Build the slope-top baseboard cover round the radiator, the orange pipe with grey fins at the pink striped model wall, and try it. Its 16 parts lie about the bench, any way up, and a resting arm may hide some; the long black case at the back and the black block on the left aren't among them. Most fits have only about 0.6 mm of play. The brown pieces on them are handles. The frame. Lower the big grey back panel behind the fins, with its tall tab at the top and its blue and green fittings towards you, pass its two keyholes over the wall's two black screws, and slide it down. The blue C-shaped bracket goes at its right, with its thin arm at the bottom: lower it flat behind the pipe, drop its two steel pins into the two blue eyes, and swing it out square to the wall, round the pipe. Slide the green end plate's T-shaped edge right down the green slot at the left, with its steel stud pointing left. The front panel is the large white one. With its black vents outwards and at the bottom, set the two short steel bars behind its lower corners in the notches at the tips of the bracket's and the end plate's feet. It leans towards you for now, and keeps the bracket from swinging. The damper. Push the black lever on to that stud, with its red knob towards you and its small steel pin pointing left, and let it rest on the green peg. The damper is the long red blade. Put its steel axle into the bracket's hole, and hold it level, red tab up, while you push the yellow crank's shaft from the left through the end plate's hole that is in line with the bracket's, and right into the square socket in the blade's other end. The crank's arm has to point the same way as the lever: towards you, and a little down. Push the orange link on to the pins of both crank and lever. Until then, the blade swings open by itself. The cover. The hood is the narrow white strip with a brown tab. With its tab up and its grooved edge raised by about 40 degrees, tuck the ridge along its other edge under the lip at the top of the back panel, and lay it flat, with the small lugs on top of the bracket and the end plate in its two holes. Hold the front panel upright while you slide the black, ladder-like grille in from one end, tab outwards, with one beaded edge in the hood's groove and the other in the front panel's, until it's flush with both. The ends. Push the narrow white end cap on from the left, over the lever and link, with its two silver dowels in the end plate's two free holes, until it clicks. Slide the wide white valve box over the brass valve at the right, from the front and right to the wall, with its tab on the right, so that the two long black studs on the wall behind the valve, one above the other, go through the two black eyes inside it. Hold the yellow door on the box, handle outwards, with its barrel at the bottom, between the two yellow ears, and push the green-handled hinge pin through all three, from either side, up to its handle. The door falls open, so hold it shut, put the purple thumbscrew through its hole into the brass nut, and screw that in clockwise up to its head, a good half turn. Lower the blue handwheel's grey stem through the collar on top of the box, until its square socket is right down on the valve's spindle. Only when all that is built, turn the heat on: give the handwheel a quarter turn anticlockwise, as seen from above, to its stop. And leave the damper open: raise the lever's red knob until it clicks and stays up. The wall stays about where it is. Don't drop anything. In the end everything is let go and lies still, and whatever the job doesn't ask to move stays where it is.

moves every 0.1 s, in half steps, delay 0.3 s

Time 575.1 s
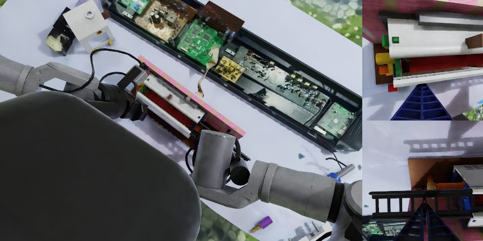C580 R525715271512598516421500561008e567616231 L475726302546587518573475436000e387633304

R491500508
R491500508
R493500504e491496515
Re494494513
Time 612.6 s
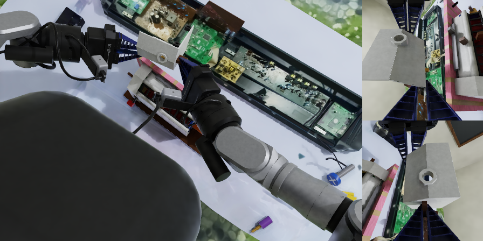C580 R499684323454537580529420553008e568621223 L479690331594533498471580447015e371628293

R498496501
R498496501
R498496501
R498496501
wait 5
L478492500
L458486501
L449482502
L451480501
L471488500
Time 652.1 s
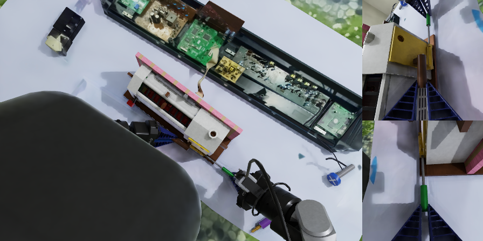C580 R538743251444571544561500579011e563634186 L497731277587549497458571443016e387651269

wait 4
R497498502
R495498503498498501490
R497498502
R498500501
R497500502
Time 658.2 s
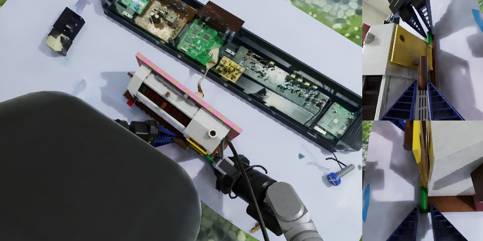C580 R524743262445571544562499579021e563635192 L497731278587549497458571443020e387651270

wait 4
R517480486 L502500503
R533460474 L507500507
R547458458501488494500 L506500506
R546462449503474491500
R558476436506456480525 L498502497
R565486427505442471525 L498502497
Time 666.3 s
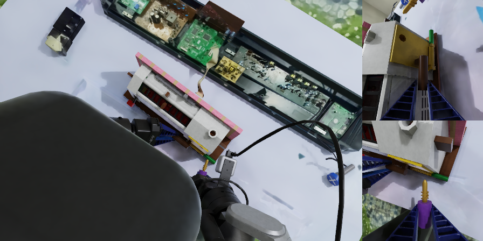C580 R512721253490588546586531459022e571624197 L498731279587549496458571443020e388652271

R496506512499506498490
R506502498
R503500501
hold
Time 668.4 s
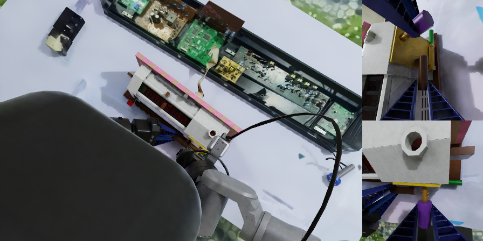C580 R509724264496591542577529443022e565633205 L498731279587549496458571443020e388652271

R502500503
hold
hold
hold
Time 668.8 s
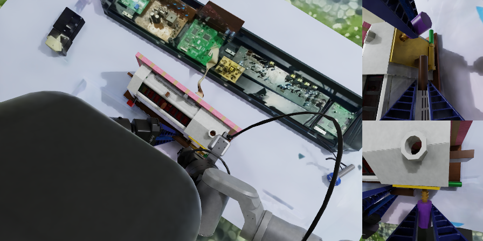C580 R509724265496591542577529443022e565633206 L498731279587549496458571443020e388652271

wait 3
R503500501
R504500499
R504500499
R506500501
R506500501
R507500503
R508500505
R508500505
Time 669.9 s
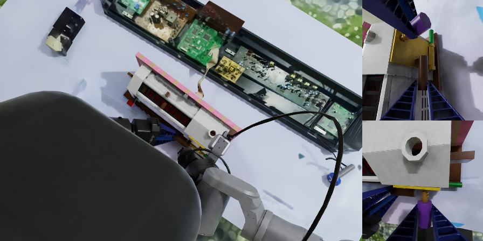C580 R509724265496591542577529443022e565632206 L498731279587549496458571443020e388652271

R500500500
hold
R499498498
hold
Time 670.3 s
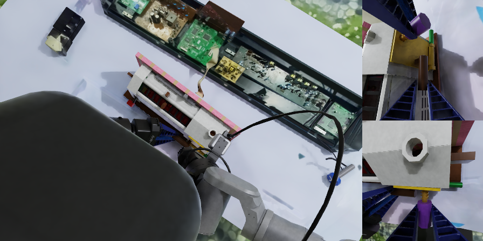C580 R509724265496591542577529443022e565632206 L498731279587549496458571443020e388652271

hold
hold
hold
R496498498
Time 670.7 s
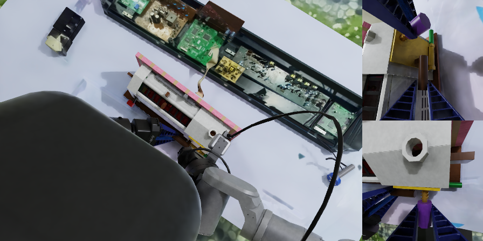C580 R509724265497591542577529443022e565633206 L498731279587549496458571443020e388652271

R496498498
hold
hold
hold
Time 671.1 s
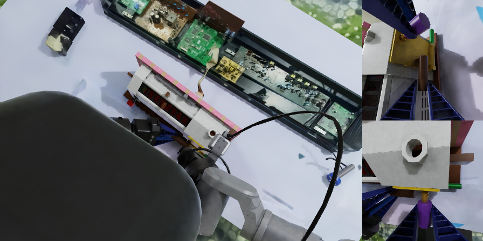C580 R509723265497591542577529443022e565633206 L498731279587549496458571443020e388652271

R501500497
R502500496 L501500502501500497500
R502502499
R501502502
hold
R504502502
R505502504
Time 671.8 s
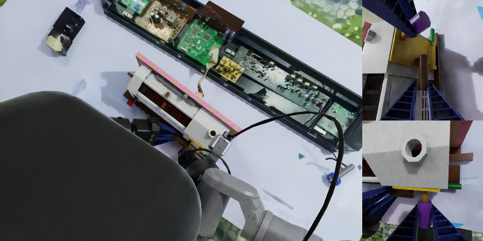C580 R509723265497591542577529443022e565632206 L499731280588548497459571443020e388652270

R506500506
R506500506
R507500507
R507500507
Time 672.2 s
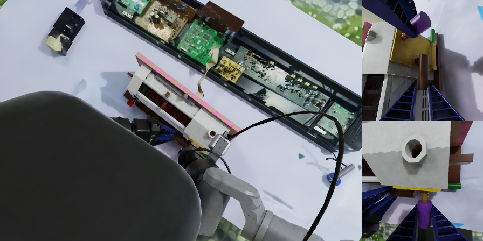C580 R509723265496591542577529443022e566632206 L499731279588548497459571443020e388652270

R507500507
R507500507
R508500509
R508500509
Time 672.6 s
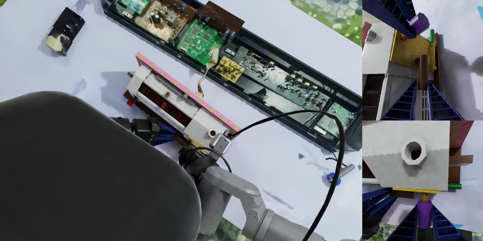C580 R510723266496591542577529443022e566632206 L499731279588548497459571443020e388652270

R508500509
R509500511
R511500510
R500500500500500500490
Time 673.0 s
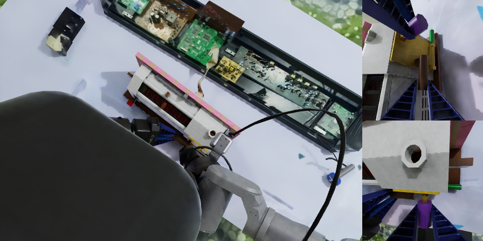C580 R510724266496591541577529443022e566632207 L499731279588548497459571443020e388652270

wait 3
R502502499
R503504498500504500490
R504504499
R504504499
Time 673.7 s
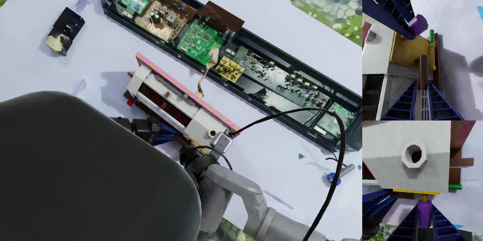C580 R510724266496591541577529443022e566632207 L499731279588548497459571443020e388652270

R506504501
R508502502
R500500500
hold
hold
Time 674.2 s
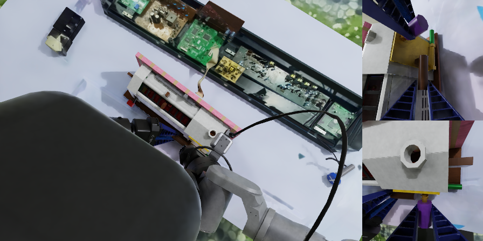C580 R510724266496591541576530442022e566632206 L499731279588548497459571443020e388652270

hold
hold
R501502497 L500502500
R501502494 L501504497
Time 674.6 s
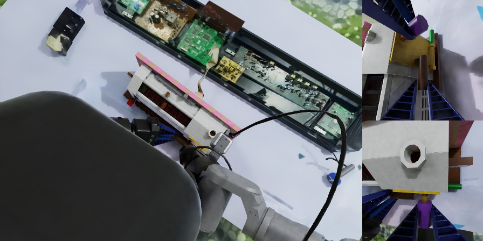C580 R510724266496591541576529442022e566632206 L499731279588548497459571443020e388652270

R501502494
R501502494
R499504496
R501504497
hold
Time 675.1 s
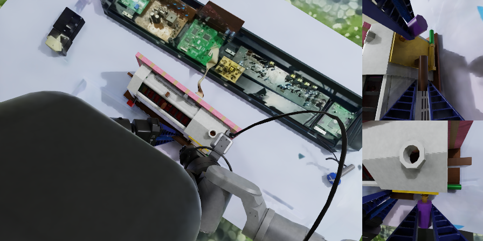C580 R511724266497591542576529442022e566632206 L499731279588548497459571443020e388652269

R502502499
hold
R503502501
R504502502
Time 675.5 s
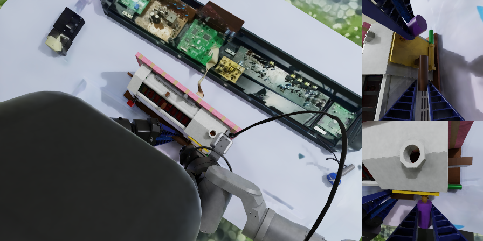C580 R510724266496591542576530442022e566632206 L499732279588548497459571443020e388652269

R504502502
R505502504
R507502503
R508502505
R508502505
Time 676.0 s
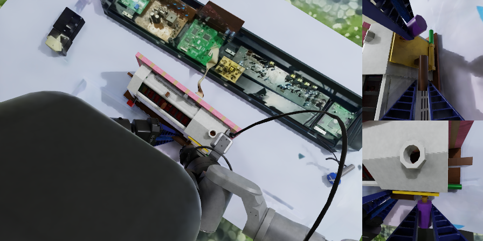C580 R510724266496591541576530442022e566632206 L499732279588548497459571443020e388652269

R509502506
R508502505
R508502505
R508502505
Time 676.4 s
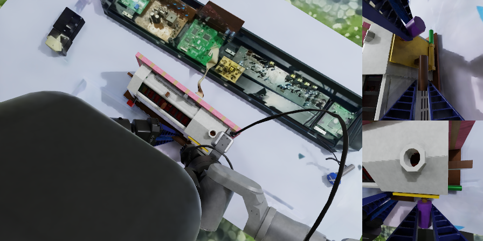C580 R511724267496591541576530442022e566631207 L499732279588548497459571443020e388652269

R508502505
R508502505
R500500500
hold
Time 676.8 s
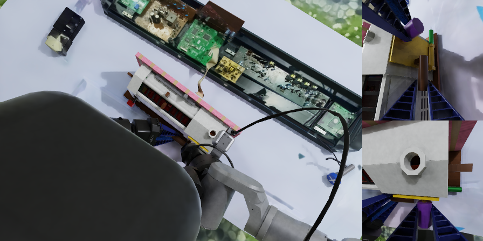C580 R511724267496591541576530442022e566631207 L499732279588548497459571443020e388652269

hold
hold
hold
R501500502509500513490
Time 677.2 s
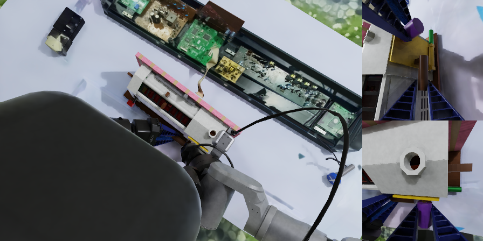C580 R511724267496591541576530442022e567631206 L499732279588548497459571443020e388652269

R502500503519500526490
R502500503524500530490
R502500503523500528490
R502500503521502529490
R502500503521502529490
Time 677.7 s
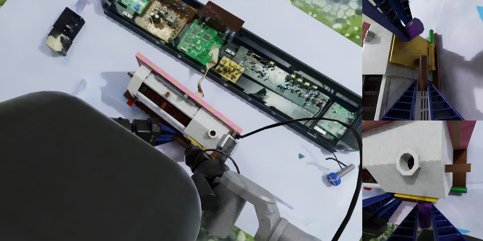C580 R511724268483584551571547447022e568629198 L499732279588548497459571443020e388652269

R502500503523500528490
R502500503523502528490
R505500504521502529490
R505498504522502531490
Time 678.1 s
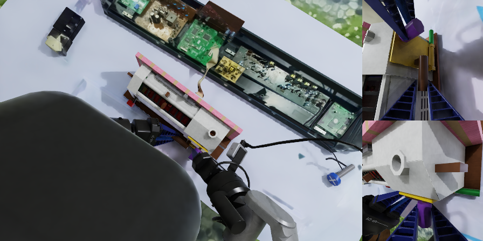C580 R510723268466569564558569457022e567629186 L499732279588548497459571443020e388652269

R505498504523502528490
R505500504523502528490
R503500505523502528490
R505498504523502528490
